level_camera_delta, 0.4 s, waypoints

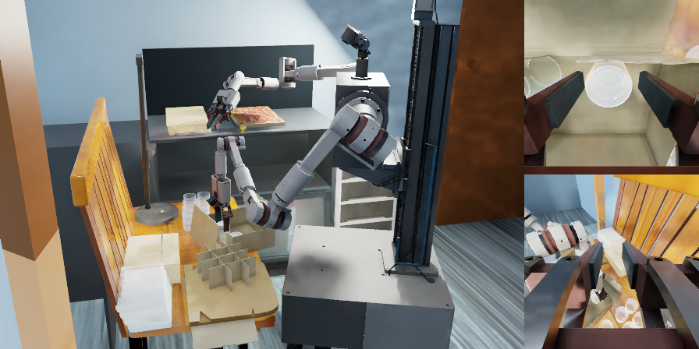R -181 482 1854, -28 42 -86, -95 -1 30, 23. L -148 837 1737, -1 100 0, -49 -1 87, 62. Camera 897, 0 34 94, 100 0 0

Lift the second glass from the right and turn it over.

R499499500500500500501 L499503498499502499439
